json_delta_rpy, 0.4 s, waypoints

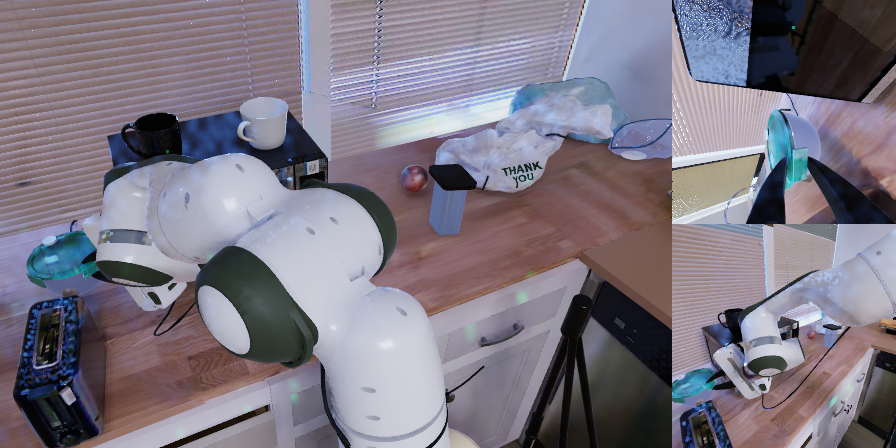R 677 286 153, 69 57 -45, -35 -29 -89, 27. Camera -191 181 848, 71 -34 -62, -43 -90 0

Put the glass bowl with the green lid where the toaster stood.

{"arm": {"position": {"x": 1.9, "y": 6.0, "z": -51.5}, "rotation": {"roll": 1.0, "pitch": -1.4, "yaw": 0.3}, "grip": 0.00}}
